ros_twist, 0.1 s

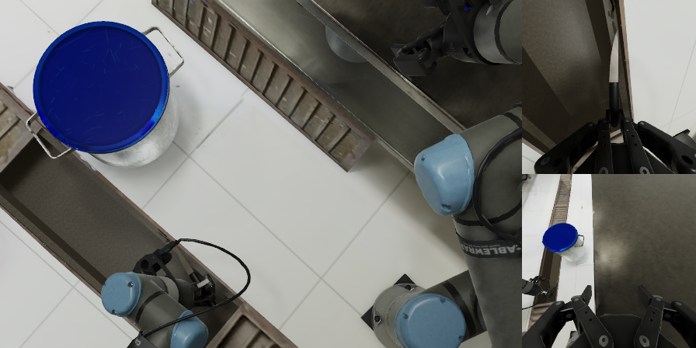R 377 -433 568, 48 -2 -88, -1 -100 2, 87. L 328 81 16, -30 -27 -91, -9 -95 31, 19. Camera 282 -38 1436, 11 -11 -99, -69 -73 0

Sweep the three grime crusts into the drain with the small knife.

right_twist: {linear: {x: 0.000, y: 0.000, z: 0.000}, angular: {x: 0.00, y: 0.00, z: 0.00}}
right_gripper: {position: 0.087}
left_twist: {linear: {x: 0.035, y: 0.006, z: 0.003}, angular: {x: 0.00, y: 0.00, z: 0.00}}
left_gripper: {position: 0.000}
